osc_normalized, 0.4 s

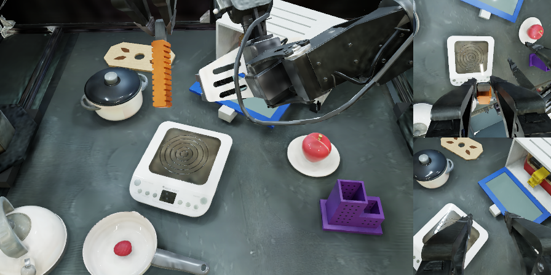R -5 -23 204, 75 31 -59, 39 -92 2, 40. L 9 76 275, 6 -25 -97, -20 -95 23, 15. Camera -425 2 559, 63 2 -77, 1 -100 -2

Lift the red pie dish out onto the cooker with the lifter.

[-0.058, 0.173, 0.158, 0.127, -0.265, -0.059, -0.27, 0.209, 0.099, -0.126, 0.121, 0.148, 0.257, 1.00]
